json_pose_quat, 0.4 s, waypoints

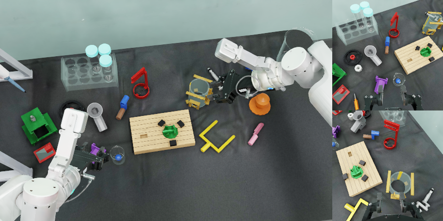R 600 -116 125, 25 65 -71, 93 -36 0, 33. L 446 205 171, 66 -27 -70, -38 -93 0, 34. Camera 86 69 1083, 44 -5 -90, -11 -99 0
{"right": {"position": [0.600, -0.116, 0.125], "rotation": [0.215, -0.764, -0.522, -0.312], "gripper": 0.033}, "left": {"position": [0.446, 0.205, 0.171], "rotation": [0.075, 0.905, -0.178, 0.378], "gripper": 0.034}}

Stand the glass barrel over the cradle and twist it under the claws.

{"right": {"position": [0.619, -0.121, 0.119], "rotation": [0.198, -0.791, -0.479, -0.325], "gripper": 0.034}, "left": {"position": [0.446, 0.205, 0.172]}}
